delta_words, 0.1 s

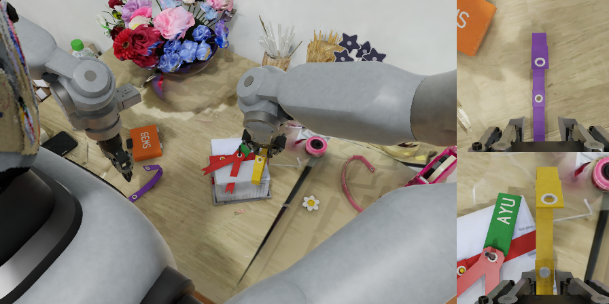R 84 683 490, 9 95 28, 96 -1 -27, 20. L -255 731 466, 0 100 0, 68 0 -74, 35. Camera 848, 0 81 59, 100 0 0

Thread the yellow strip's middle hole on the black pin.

R left 9 up 5 away 6 cw 1 close 11 L right 0 tipaway 0 close 1
